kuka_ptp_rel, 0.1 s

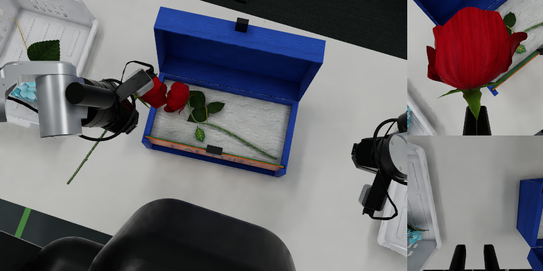R joints -48 -64 28 -93 -66 90 121, 382 -328 225, -1 1 -100, 0 100 1, 23. L joints -62 85 -67 -124 60 50 55, 333 228 229, 27 -19 -94, -55 -84 1, 3. Camera 168 -9 1071, 19 6 -98, 30 -95 0

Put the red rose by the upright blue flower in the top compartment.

R: GRIP(23.9)
L: PTP_REL {A1 -1.69, A2 1.57, A3 0.69, A4 -2.14, A5 3.25, A6 0.57, A7 3.96}
L: GRIP(0.0)
